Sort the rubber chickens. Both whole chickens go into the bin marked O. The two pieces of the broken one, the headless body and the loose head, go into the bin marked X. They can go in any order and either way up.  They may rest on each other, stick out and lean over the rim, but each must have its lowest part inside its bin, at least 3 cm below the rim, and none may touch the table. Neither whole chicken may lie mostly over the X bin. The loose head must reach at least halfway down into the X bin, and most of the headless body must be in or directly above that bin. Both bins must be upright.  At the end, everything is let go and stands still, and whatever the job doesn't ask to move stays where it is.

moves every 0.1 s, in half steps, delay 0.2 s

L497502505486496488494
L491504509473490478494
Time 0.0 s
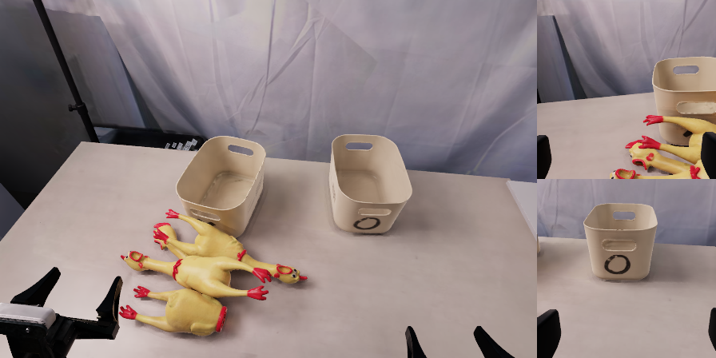C548 R565636291503523597600497497100 L420628313511509599599510489100

L488510518460484463491
L489514522455480454494
L494522527450476449491
L496528531448474445494
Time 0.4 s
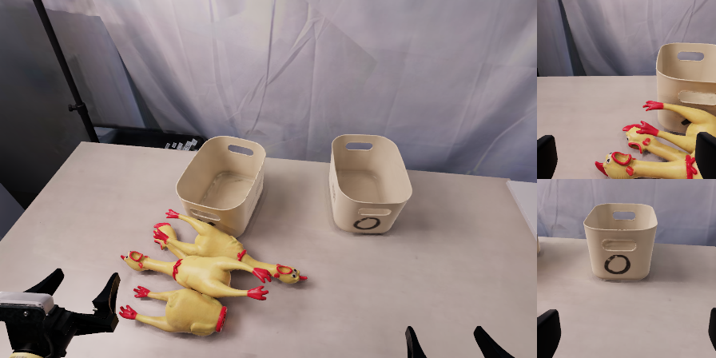C548 R565636291503523597600497497100 L419630315507524597600498493091

L501534532448470445491
L505536534448468445494
L511538535448466445491
L517538536448464445494
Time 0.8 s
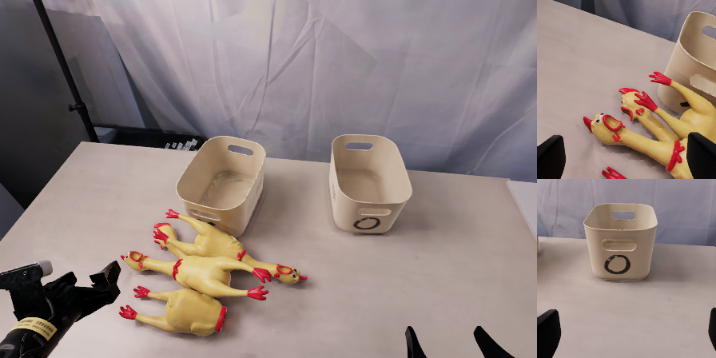C548 R565636291503523597600497497100 L419636319504550586595472512079

L525540537448462447491
L530542538448462447494
L538544537448462449491
L542544538446462449494
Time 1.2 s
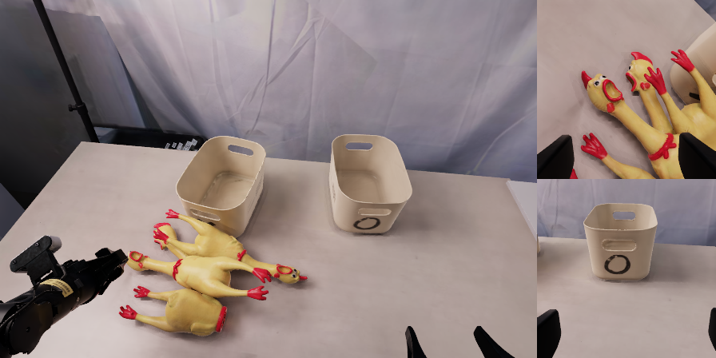C548 R565636291503523597600497497100 L421643325506573568579455541068

L546544538447460451500
L550542537447458453500
L547540534449460457500
L547536530454462460500
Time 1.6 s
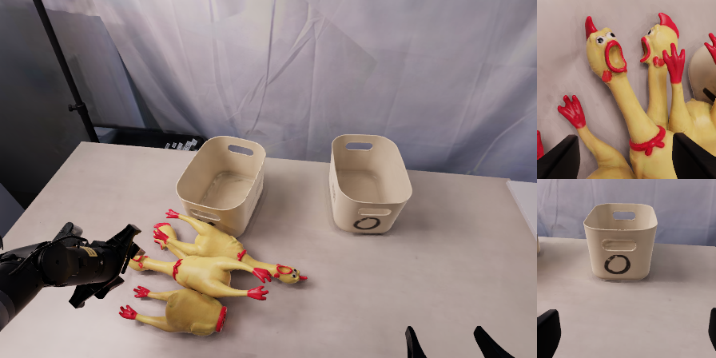C548 R565636291503523597600497497100 L428652330516588545555455570061

L542532524461468465500
L538526523465470471500
L524516515477480481500
L513506508488488488500
